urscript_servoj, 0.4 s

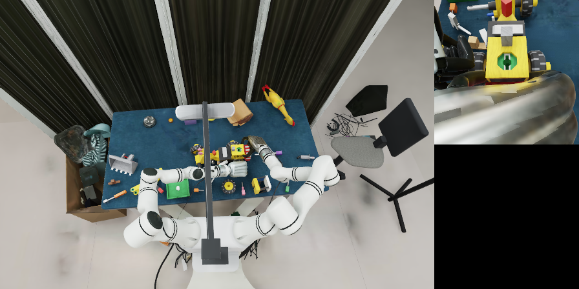R joints 40 -73 20 -102 -36 45 -21, 436 -170 116, -1 71 -71, 100 1 -1, 60, tips -8 81 134, -19 132 151, -18 82 83, -33 77 73, -53 77 67. L joints -66 -114 -35 -70 59 -2 96, 348 -128 40, 26 1 -97, 1 -100 0, 24, tips -5 94 135, 14 115 159, 19 77 104, 39 77 99, 54 76 80. Camera -154 7 1356, 45 -3 -89, -6 -100 0
servoj([0.6936, -1.2751, 0.3410, -1.7864, -0.6359, 0.7916, -0.3629]) # right
rq_move(101) # right
set_thumb([-0.008, 0.081, 0.134]) # right
set_index([-0.019, 0.132, 0.151]) # right
set_middle([-0.018, 0.082, 0.083]) # right
set_ring([-0.033, 0.077, 0.073]) # right
set_little([-0.053, 0.077, 0.067]) # right
servoj([-1.1490, -1.9950, -0.6103, -1.2219, 1.0246, -0.0403, 1.6685]) # left
rq_move(194) # left
set_thumb([-0.005, 0.094, 0.135]) # left
set_index([0.014, 0.115, 0.159]) # left
set_middle([0.019, 0.077, 0.104]) # left
set_ring([0.039, 0.077, 0.099]) # left
set_little([0.054, 0.076, 0.080]) # left

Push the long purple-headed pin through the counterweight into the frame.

servoj([0.6602, -1.3046, 0.3489, -1.7340, -0.7056, 0.7536, -0.3075]) # right
rq_move(220) # right
set_thumb([-0.008, 0.080, 0.134]) # right
set_index([-0.019, 0.131, 0.151]) # right
servoj([-1.1421, -2.0017, -0.6208, -1.2160, 1.0290, -0.0504, 1.6779]) # left
rq_move(255) # left
set_thumb([-0.005, 0.093, 0.136]) # left
set_index([0.014, 0.115, 0.158]) # left
